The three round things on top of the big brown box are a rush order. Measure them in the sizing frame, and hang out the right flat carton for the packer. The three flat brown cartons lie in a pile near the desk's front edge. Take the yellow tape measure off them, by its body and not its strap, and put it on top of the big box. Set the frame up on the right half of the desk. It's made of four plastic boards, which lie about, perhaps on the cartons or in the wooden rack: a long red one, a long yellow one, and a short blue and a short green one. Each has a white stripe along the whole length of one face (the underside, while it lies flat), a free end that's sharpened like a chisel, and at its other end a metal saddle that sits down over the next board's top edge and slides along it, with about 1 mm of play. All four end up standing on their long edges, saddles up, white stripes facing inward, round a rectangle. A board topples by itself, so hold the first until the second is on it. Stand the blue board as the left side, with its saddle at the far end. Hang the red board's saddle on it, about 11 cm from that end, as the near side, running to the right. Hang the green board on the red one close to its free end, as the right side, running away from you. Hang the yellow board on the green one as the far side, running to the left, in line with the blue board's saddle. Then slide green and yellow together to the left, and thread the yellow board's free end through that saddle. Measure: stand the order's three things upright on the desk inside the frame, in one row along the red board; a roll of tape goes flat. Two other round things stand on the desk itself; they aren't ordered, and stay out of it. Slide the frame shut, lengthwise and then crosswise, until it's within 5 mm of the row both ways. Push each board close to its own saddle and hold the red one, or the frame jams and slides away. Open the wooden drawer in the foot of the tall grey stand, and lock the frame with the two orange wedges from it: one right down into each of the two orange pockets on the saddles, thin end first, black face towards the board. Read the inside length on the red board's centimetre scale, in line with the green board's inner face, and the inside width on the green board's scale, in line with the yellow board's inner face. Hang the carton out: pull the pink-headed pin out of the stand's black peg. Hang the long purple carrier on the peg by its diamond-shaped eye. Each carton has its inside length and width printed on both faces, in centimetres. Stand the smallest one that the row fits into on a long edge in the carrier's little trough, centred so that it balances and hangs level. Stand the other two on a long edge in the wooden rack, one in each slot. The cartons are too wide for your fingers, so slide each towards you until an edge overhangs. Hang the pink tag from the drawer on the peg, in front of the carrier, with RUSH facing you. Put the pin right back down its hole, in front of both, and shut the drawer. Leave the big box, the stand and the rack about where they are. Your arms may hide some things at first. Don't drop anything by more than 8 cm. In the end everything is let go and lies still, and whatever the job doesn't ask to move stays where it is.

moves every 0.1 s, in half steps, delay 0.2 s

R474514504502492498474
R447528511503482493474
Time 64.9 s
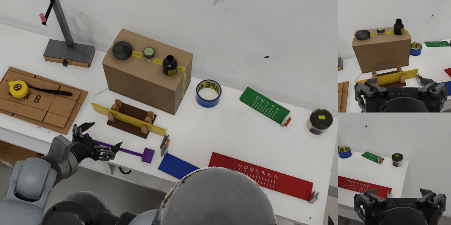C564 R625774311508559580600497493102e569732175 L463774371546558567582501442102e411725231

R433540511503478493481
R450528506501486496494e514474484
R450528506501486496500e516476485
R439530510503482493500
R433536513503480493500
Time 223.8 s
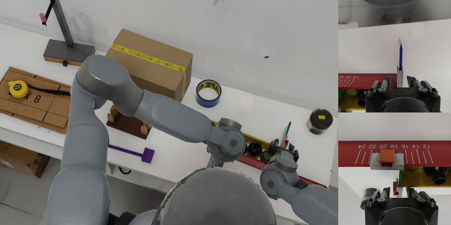C564 R600814378528570565408500540039e639733269 L547815366510597524408500539040e460705371

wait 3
R493482485 L497470494
R487464468 L494440487
R479454461 L476430492505506503540
R479454461 L453438500508512509540
R486470478 L437462508510514513535
R493488495 L434480515510514513516
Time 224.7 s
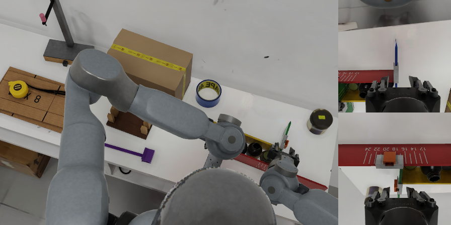C564 R598808371528571565408500540039e641731266 L543804366508596526409497540059e457699371

L428490518509516515506e474454500
L456492513506510509500e490454504
L456494513506510509500
L440498516506514513500
L428498520508514513500
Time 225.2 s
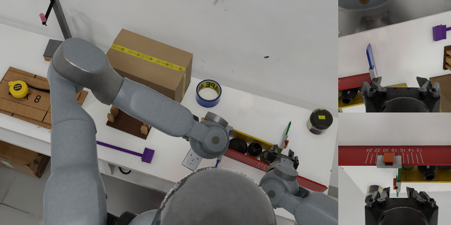C564 R597806369528571565408500539039e642730265 L528800370502595532415485550084e450689371

L455498511505508507500
L453502508501510508500e481472495
L442502516504514512500e472468492
L424504521504514513500
L453504508501510508500
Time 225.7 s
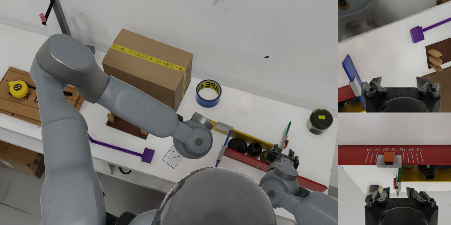C564 R597805369528571565408500540039e642730265 L514800375497593536422475558084e442684370

L453504510501510506500
L443508513501516508500
L426512516500514510500
L455506507499508506500
L455506511499510506500
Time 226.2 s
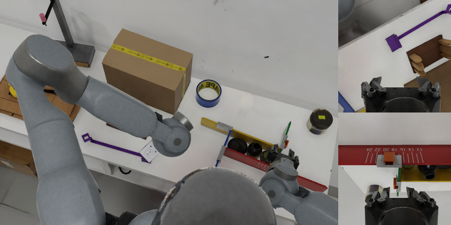C564 R597805369528571565408500540039e642730265 L499802379494592539432468566084e432680366

L446510515497516507500
L426514518495514509500
L453508512499510506500
L454506514499510504500
L444510517495516505500
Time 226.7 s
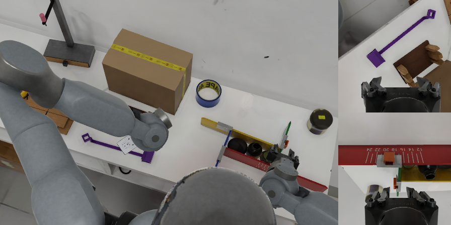C564 R597805369528571565408500540039e642730265 L485804382492592538442465574084e420677360

L425512522495514507500
L452506516497508505500e488470486
L452504516495510505500e494462491
L445502525495516507500
L424508529495514509500
